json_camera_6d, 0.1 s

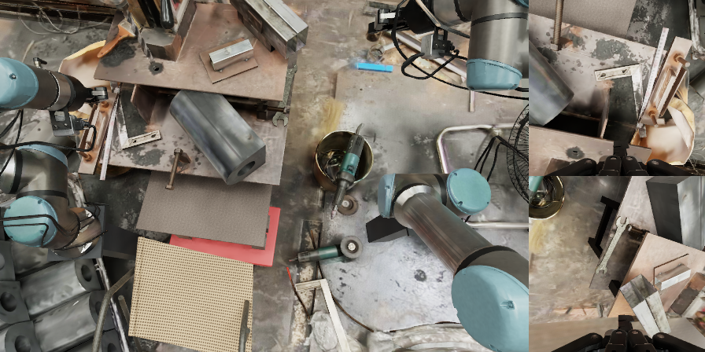R 249 -337 755, -46 -16 87, -89 11 -45, 0. L -415 -191 816, -3 -15 99, -100 10 -2, 0. Camera 1035, -1 -31 -95
{"right": {"position": [0.249, -0.337, 0.755], "rotation": [0.023, 0.981, 0.192, -0.887, 0.109, -0.450], "gripper": 0.000}, "left": {"position": [-0.415, -0.191, 0.816], "rotation": [0.091, 0.984, 0.154, -0.995, 0.095, -0.017], "gripper": 0.000}}

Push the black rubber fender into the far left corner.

{"right": {"position": [0.174, -0.320, 0.756], "rotation": [0.010, 0.983, 0.186, -0.825, 0.113, -0.553], "gripper": 0.000}, "left": {"position": [-0.322, -0.147, 0.843], "rotation": [0.094, 0.984, 0.154, -0.995, 0.098, -0.017], "gripper": 0.000}}
